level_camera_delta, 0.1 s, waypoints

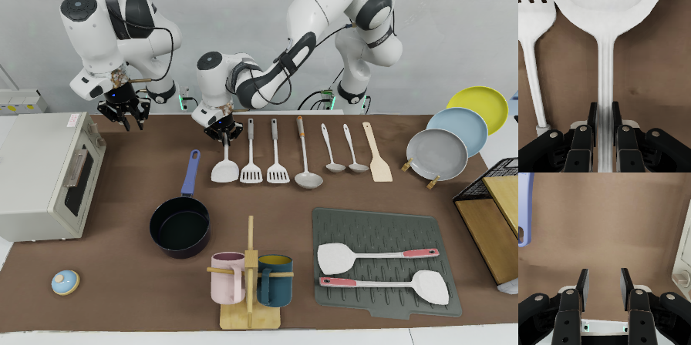R -344 649 618, 0 100 1, -99 0 -11, 34. L -96 829 716, 6 100 4, -100 7 -3, 17. Camera 883, 2 82 58, 100 -2 0

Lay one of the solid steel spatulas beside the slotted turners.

R500500500500500500499 L487531485497502498483
